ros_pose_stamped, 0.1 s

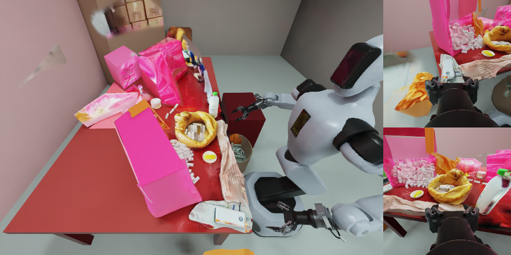R 316 -378 152, 86 11 -50, 14 -99 2, 90. L 296 335 141, 77 -21 -60, -27 -96 -2, 90. Camera 650 560 948, 0 -72 -70, -100 0 0
right_pose: {position: {x: 0.3158, y: -0.3780, z: 0.1518}, orientation: {x: -0.862, y: -0.067, z: -0.501, w: 0.028}}
right_gripper: {position: 0.0898}
left_pose: {position: {x: 0.2962, y: 0.3347, z: 0.1408}, orientation: {x: 0.884, y: -0.129, z: 0.445, w: 0.052}}
left_gripper: {position: 0.0898}

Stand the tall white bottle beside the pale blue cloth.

right_pose: {position: {x: 0.3238, y: -0.4107, z: 0.1573}, orientation: {x: -0.849, y: -0.028, z: -0.528, w: 0.007}}
